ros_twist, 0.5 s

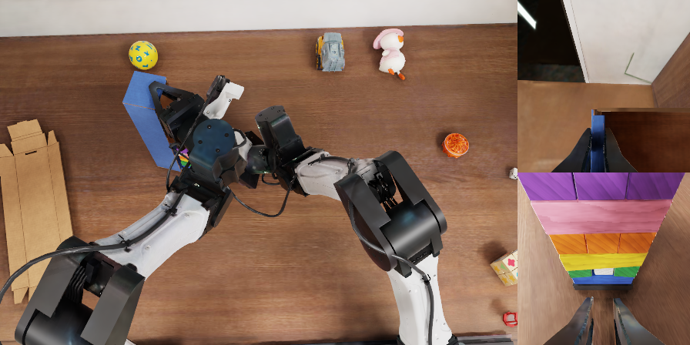R 404 100 26, 22 81 -54, 97 -26 0, 16. L 427 180 273, 77 63 1, 1 0 -100, 8. Camera 33 30 896, 37 -1 -93, -3 -100 0

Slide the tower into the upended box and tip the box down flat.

right_twist: {linear: {x: 0.004, y: 0.020, z: -0.002}, angular: {x: 0.00, y: -0.01, z: 0.00}}
right_gripper: {position: 0.016}
left_twist: {linear: {x: 0.000, y: 0.000, z: 0.000}, angular: {x: 0.00, y: 0.00, z: 0.00}}
left_gripper: {position: 0.000}
